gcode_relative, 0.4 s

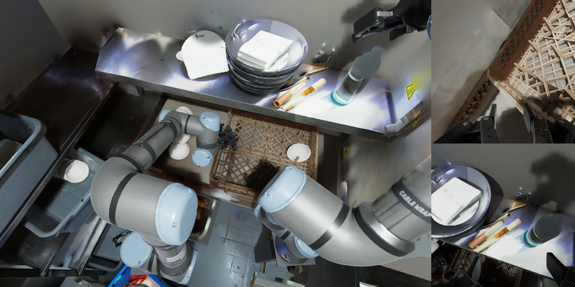R 373 -356 746, 51 -1 -86, 2 -100 3, 87. L 515 -35 178, 77 -33 -54, -64 -37 -68, 40. Camera -86 38 1063, 51 -3 -86, -5 -100 0

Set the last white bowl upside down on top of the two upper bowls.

T1 G91 G1 X0.0 Y0.0 Z0.0 A0.0 B0.0 C0.0 S87.6
T2 G91 G1 X-19.2 Y-108.8 Z-21.2 A-12.5 B6.8 C-1.1 S39.9
